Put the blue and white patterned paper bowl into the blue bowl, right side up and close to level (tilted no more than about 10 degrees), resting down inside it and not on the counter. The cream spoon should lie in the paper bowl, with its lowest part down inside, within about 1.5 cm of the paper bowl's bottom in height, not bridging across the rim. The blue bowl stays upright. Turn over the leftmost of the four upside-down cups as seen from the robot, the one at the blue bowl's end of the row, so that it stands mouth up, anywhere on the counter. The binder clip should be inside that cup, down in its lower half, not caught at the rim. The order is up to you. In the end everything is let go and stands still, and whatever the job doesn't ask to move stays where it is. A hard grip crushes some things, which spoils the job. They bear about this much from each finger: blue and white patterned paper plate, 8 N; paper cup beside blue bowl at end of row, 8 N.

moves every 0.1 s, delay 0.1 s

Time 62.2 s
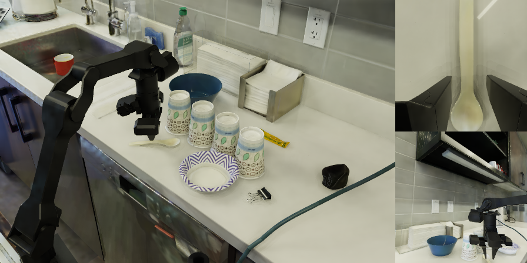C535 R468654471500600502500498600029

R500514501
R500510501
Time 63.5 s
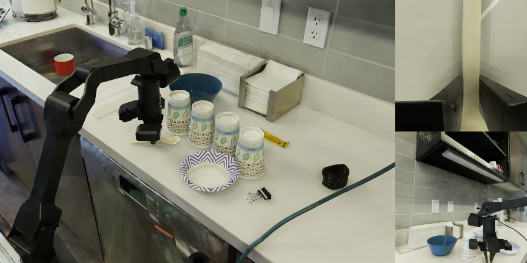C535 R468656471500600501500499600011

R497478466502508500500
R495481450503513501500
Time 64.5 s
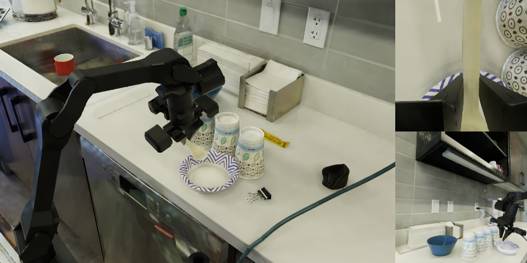C535 R495639445507594534579474555011

R523508492509516503500
R514505495506510502500
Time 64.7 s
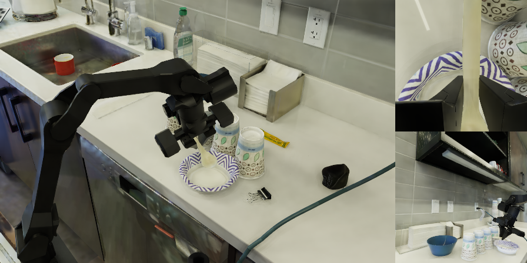C535 R502640443511591540588472540011

R506503499503504501500
hold
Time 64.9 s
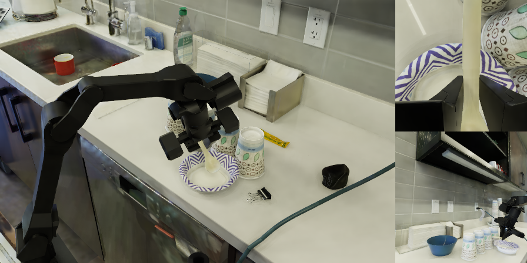C535 R504641442512590542590472534011

hold
hold
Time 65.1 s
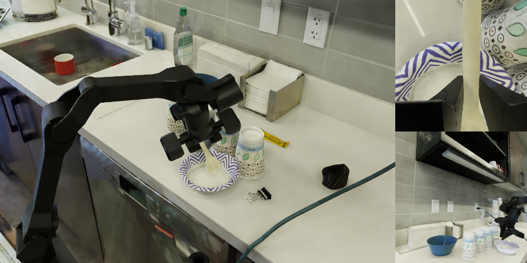C535 R504641442512590543590472533011

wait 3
R500502500
R500505500
R500511500
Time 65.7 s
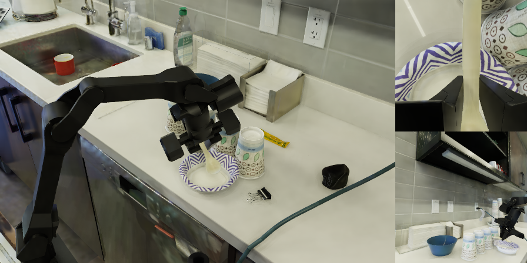C535 R504642442512590543590472533011

R500515500
R500519500
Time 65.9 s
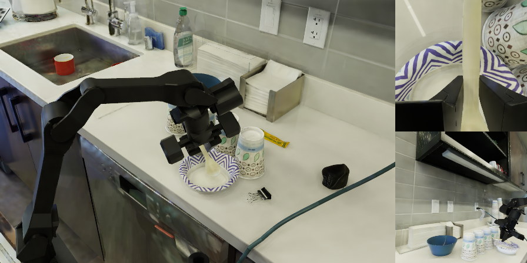C535 R504645442512590543590472533011

R500518501
R500513501
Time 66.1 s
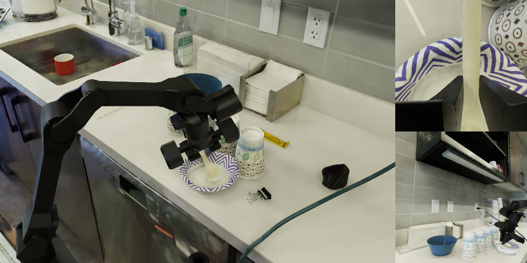C535 R504649442512590543590472533011

R500508501
R500503500499500499518
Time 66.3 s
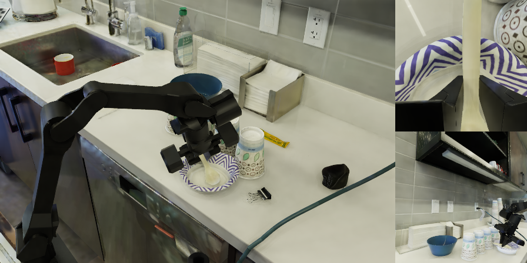C535 R504651442512590543590472533011

R500500500499500499518
R500500500500500500510
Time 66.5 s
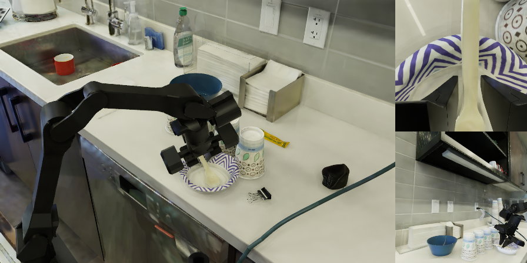C535 R504652442512590542590472533025

hold
hold
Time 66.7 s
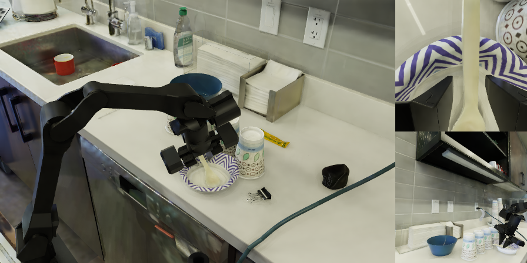C535 R504652442512590542590472533027

hold
hold
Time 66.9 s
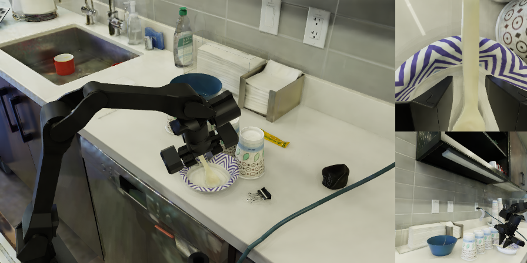C535 R504652442512590542590472533027

R499494498
R499490495
R495480489500500498500
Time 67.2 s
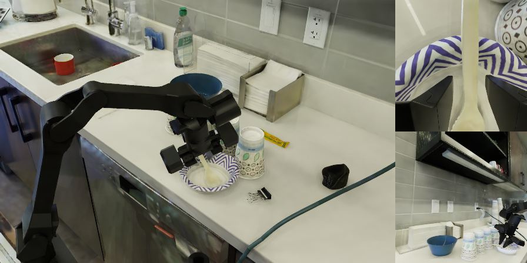C535 R504650442512590542590472533027

R492473484499500496500
R477478474498502480500
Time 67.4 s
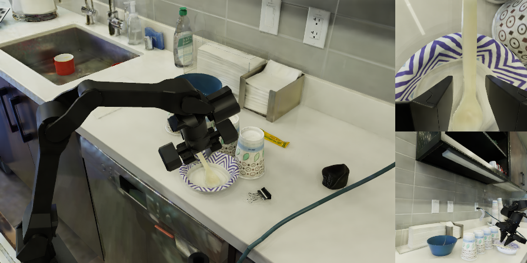C535 R503646439514590542590471533027

R479490480498502481500
R472496475497503472500
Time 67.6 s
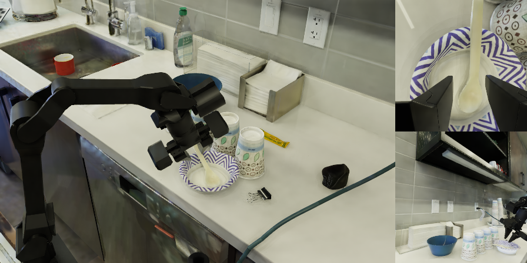C535 R499641435526587541585459533027

R473504474498505467500
R476513475499507463500
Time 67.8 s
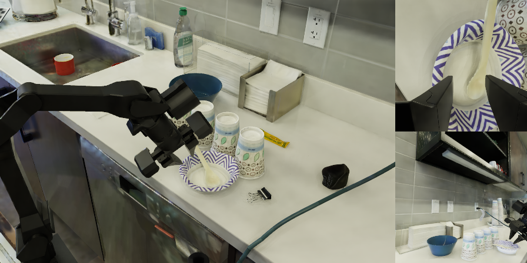C535 R492641430543582539577444532027

R489514485501506475500
R495511492501504484500
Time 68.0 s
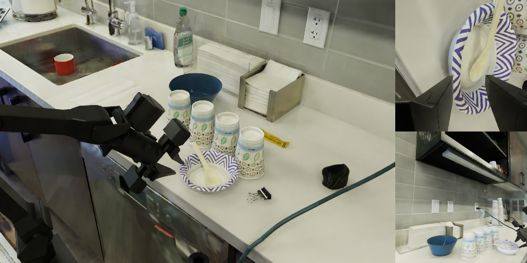C535 R488644425563569536562428530027

R500505497501502493500
R499502499
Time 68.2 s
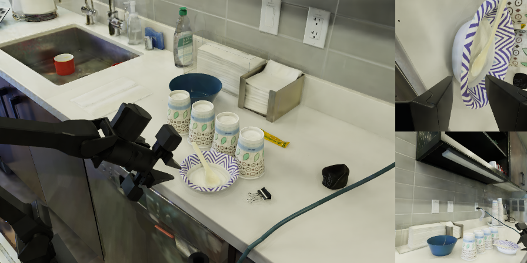C535 R488646424569563535556422528027

hold
hold
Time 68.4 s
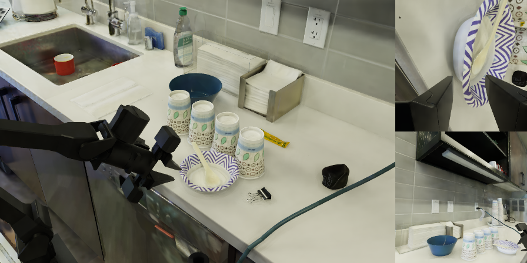C535 R488646424570562535556422528027

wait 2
R503502501
R505504503
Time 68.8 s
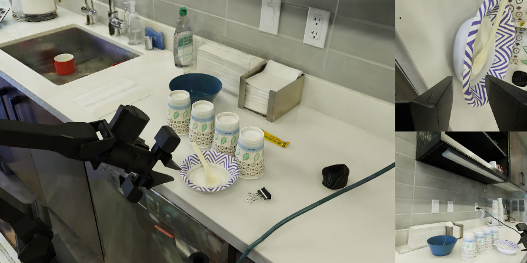C535 R488646424570562535556422528027

R510508506
R513510508
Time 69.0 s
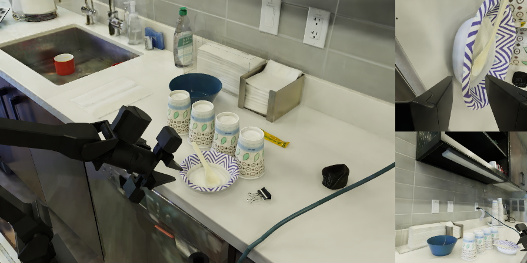C535 R489647425570562535556422528027

R514511508
R513510506
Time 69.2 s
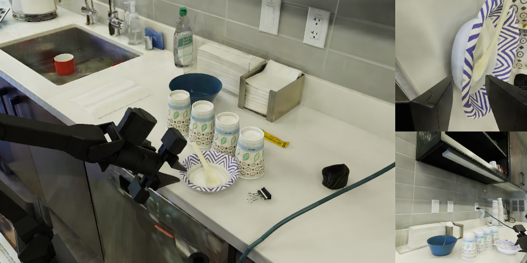C535 R492649426570562535556422528027

R509508504
R506506503
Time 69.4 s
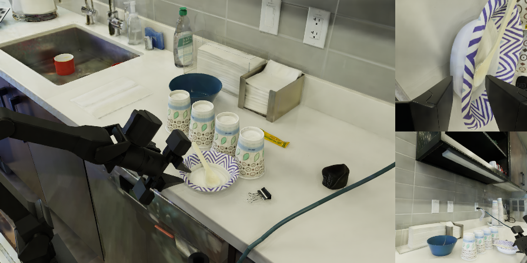C535 R494651427570562535556422528027

R502502502500499500482
R501501500500499500482
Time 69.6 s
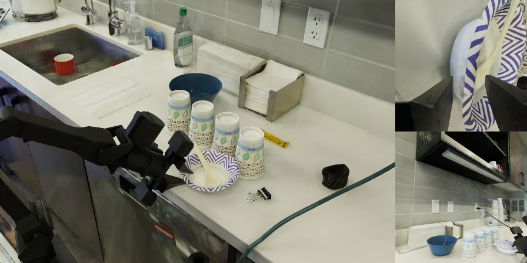C535 R495652428570562535556422528022

R500500500500500500493
hold
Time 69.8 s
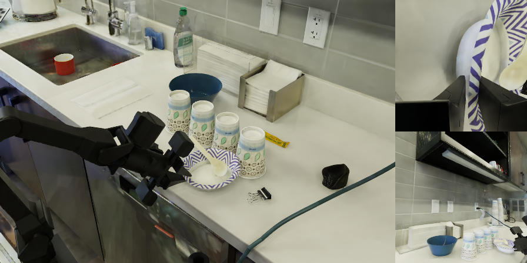C535 R495652428570562535556422528008

hold
hold
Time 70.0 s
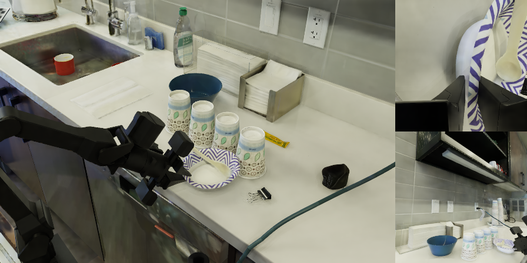C535 R495652428570562536556422528008

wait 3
R499496499
R498492499
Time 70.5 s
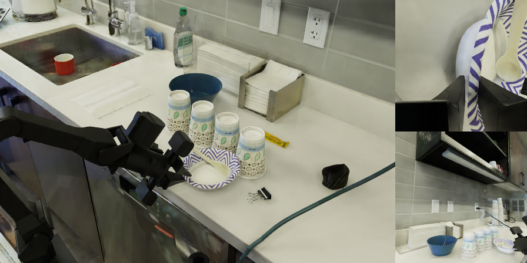C535 R495652428570562535556422528008

R494482500
R490475500500499500500
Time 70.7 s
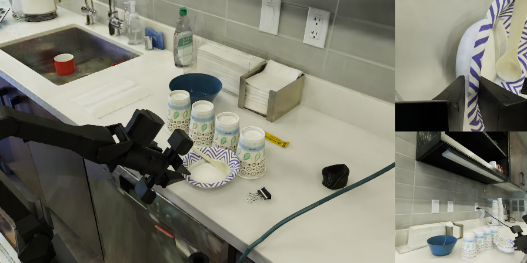C535 R494650428570562535556422528008

R480465508500496500500
R470460515500494500500
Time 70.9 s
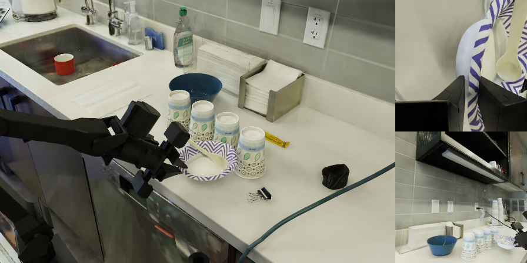C535 R492644428569562536555422528008

R465458522500492500500
R467458524500492501500
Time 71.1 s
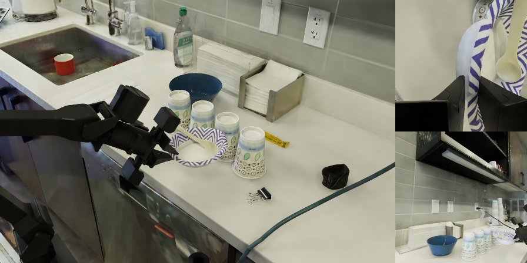C535 R485636432567562540554422531008

R475462531500491501500
R481466537500491501500
